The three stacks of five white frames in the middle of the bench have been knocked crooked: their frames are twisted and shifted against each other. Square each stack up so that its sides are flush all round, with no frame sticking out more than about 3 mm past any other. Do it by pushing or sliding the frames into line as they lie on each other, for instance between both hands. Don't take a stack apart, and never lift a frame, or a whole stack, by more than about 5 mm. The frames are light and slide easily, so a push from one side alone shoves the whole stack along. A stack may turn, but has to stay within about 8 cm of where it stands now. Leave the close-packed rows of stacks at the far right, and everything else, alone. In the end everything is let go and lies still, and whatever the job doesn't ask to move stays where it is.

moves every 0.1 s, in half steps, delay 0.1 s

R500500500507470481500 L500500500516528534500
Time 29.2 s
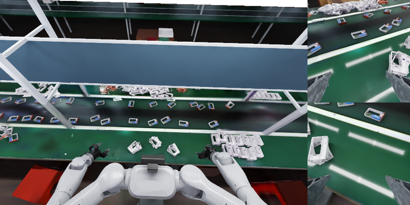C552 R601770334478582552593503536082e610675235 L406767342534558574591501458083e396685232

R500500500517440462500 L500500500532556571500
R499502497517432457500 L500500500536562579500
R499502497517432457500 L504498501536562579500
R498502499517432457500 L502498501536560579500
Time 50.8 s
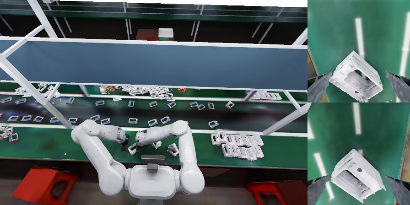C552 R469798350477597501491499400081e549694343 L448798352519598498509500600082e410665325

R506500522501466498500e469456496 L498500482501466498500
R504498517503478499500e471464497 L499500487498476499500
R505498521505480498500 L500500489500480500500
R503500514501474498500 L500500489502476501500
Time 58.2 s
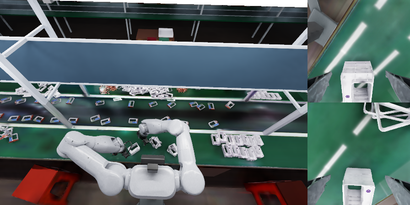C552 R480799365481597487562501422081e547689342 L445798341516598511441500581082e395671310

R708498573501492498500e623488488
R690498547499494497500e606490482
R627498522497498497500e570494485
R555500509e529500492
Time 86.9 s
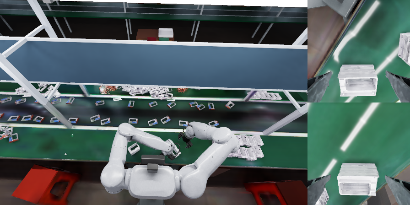C552 R570791355482597487557500418081e601668316 L537791335516598511444500583082e453708344

R513472511 L490472494
R512474513 L491474494
R507484509 L497484497
R504494506 L500494500
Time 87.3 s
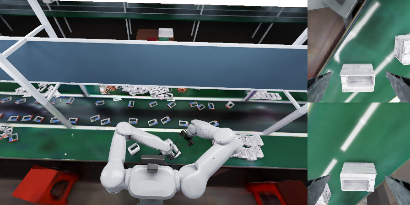C552 R572786357482598488557500418081e602666314 L536786334516598511444500583082e451705345

hold
hold
hold
hold
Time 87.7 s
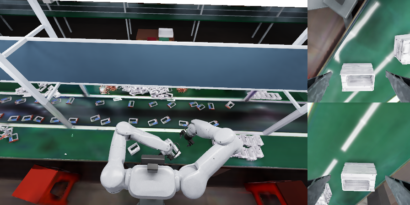C552 R572786357482598488557500418081e602666314 L535785334516598511444500583082e451705345

hold
hold
hold
hold
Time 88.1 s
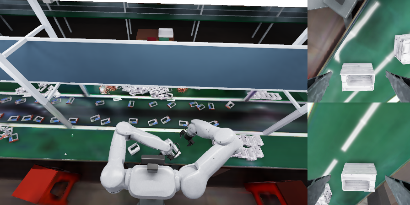C552 R572786357482598488556500417081e602666314 L536785334516598511444500583082e451705345

hold
hold
hold
hold
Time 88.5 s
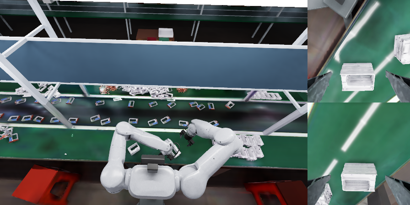C552 R572786357482598488556500417081e602666314 L536785334516598511444500583082e451705345

done
